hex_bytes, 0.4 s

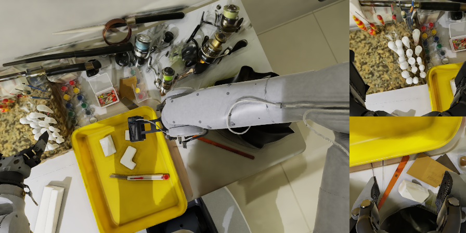R -17 825 67, -19 98 -1, -14 -1 99, 82. L -382 677 16, -18 58 80, 97 0 22, 121. Camera 907, 1 99 10, 100 -1 0

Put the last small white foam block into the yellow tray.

53A8B280572A841C6950B800800800800800800000
